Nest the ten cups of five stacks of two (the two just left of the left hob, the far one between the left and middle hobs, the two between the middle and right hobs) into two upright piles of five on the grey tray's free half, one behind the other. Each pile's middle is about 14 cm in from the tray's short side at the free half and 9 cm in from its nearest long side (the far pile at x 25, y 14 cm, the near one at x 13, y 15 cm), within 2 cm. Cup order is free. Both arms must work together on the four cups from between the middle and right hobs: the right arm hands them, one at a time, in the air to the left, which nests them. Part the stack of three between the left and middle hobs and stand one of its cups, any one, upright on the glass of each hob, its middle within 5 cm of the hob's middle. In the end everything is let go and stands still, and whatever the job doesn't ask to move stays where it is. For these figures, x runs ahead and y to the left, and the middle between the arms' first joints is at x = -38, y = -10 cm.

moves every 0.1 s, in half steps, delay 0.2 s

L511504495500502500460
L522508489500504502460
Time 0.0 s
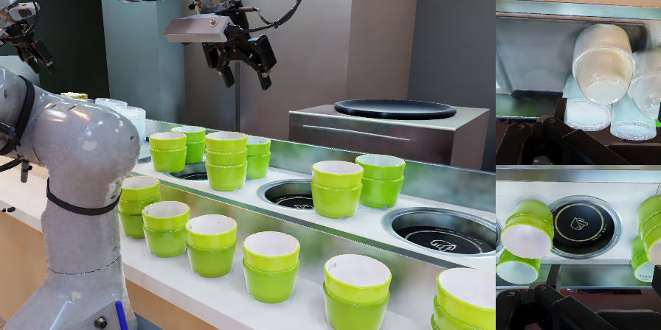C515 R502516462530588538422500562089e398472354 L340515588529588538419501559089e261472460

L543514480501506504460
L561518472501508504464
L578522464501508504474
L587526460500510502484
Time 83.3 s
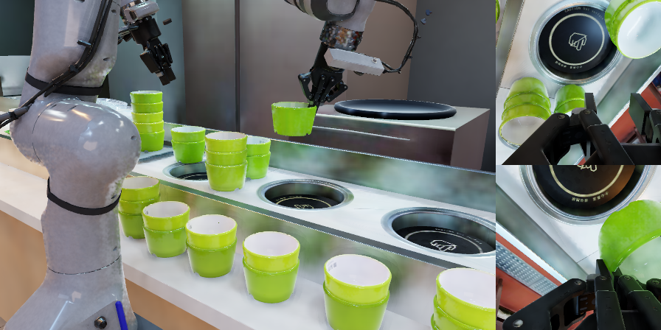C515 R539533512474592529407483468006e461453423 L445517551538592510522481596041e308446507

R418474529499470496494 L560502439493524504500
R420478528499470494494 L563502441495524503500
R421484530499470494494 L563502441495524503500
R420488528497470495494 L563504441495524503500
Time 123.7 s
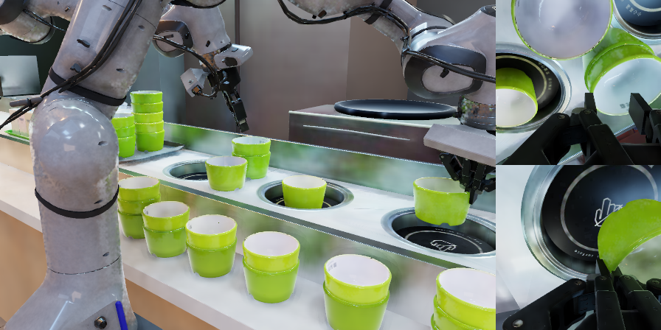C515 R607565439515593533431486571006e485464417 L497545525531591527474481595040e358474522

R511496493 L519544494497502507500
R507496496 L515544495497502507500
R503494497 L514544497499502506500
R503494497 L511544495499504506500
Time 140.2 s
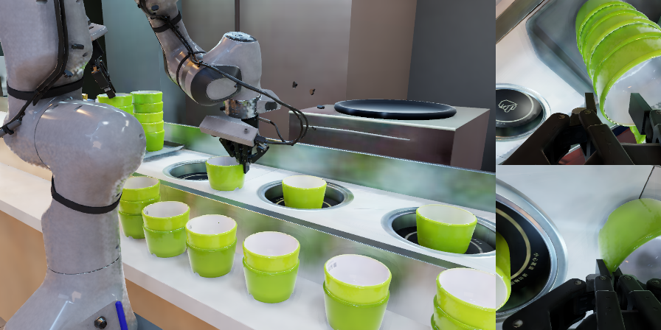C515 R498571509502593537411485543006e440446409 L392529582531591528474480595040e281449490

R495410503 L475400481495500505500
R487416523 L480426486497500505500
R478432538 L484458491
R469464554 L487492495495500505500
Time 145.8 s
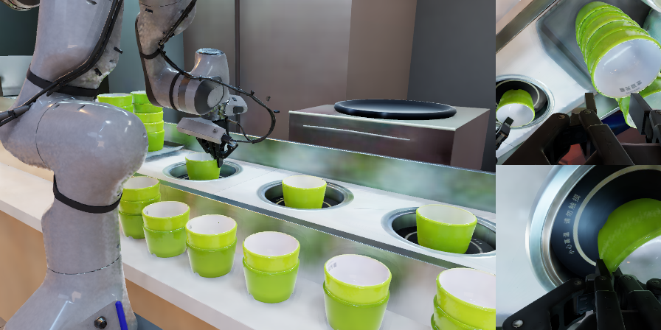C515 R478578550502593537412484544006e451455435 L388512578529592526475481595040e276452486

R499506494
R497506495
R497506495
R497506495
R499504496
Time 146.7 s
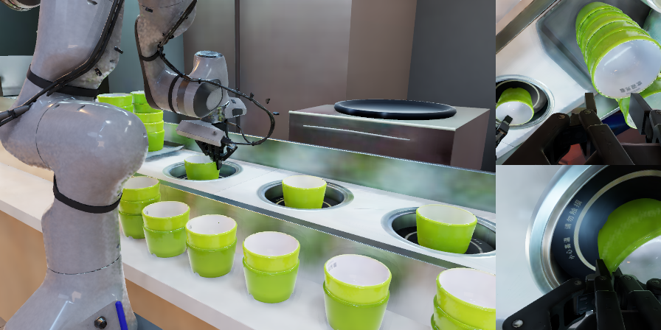C515 R477580549502593537411484543006e451455436 L388512578529592526475481595040e276452486

R502498500502500500534
R502496500502500500534
R500482492500500500532
R498468482500500500522
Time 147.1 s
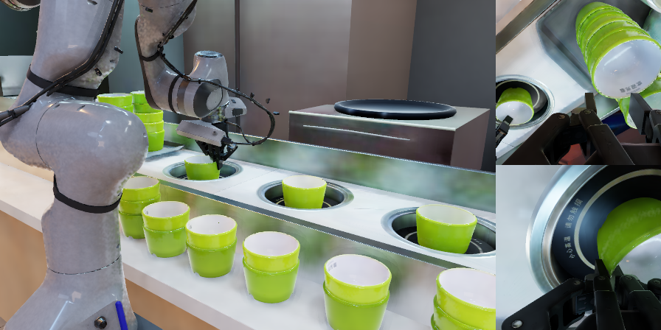C515 R478579549502592538411485543013e451455435 L388512578529592526475481595040e276452486

R498440472500500500512
R495414460
R493398452
R493390450
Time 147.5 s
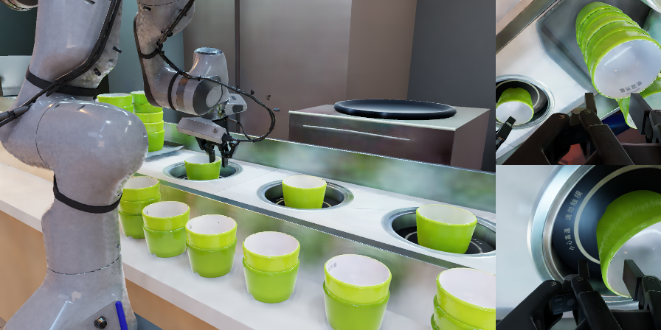C515 R478576549503592540411485543040e450454433 L388512578529592526475481595040e276452486

R492400457
R492414465495500503500
R493446471495500503500
R495472477495500503500
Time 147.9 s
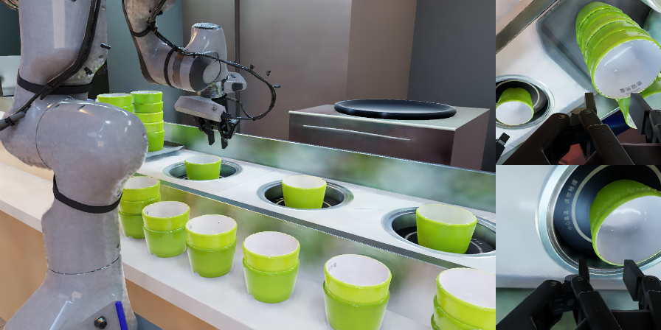C515 R478561546503591540411485542040e444449424 L388512578529592526475481595040e276452486

R496492480495502503500
R498502484495502505500
R498502484495502505500
R498502484495502503500
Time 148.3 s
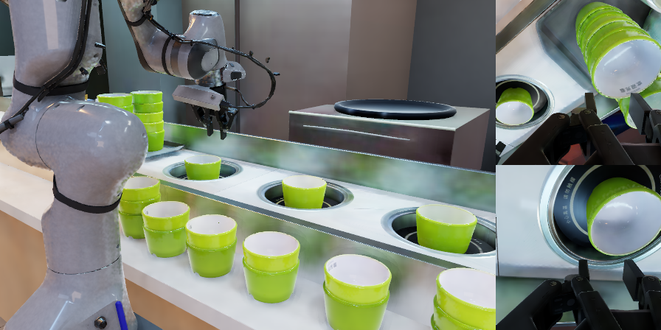C515 R478555545504592540411485542040e442448420 L388512578529592526475481595040e276452486

R497498488
R496496493
R495494497
R496496499
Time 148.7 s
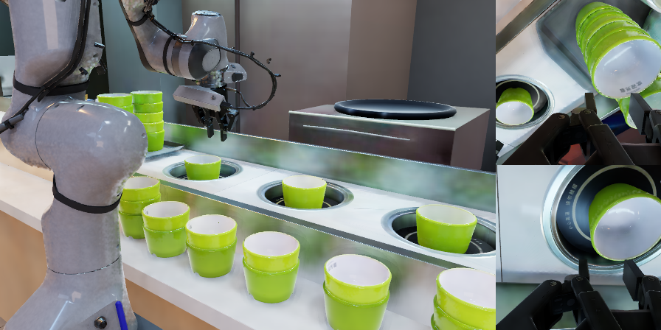C515 R478556543502592538411484543040e442448419 L388512578529592526475481595040e276452486

hold
hold
hold
hold
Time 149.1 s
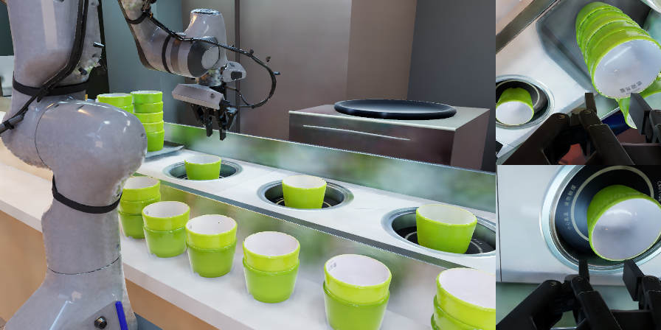C515 R477555543502592538411485543040e441448419 L388512578529592526475481595040e276452486

hold
hold
hold
hold
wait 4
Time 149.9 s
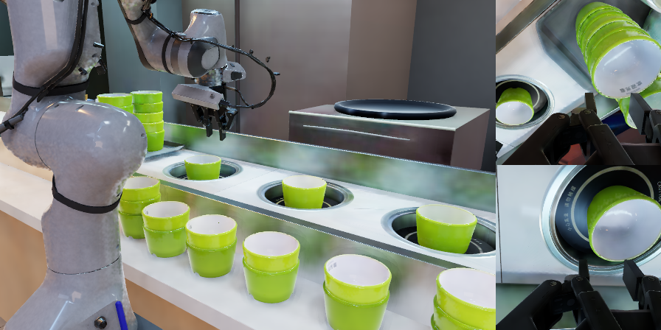C515 R477555543502593538411484543040e441448419 L388512578529592526475481595040e276452486

hold
hold
hold
hold
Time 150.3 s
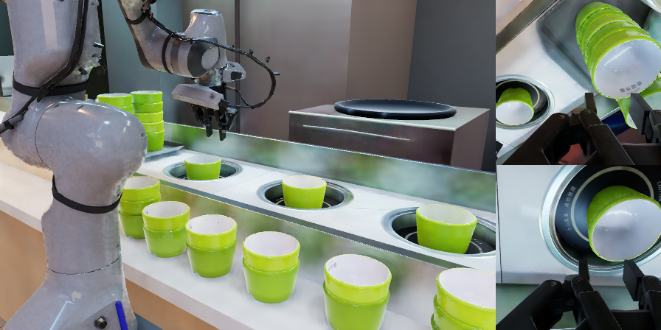C515 R477555543502593538411484543040e441448419 L388512578529592526475481595040e276452486

done
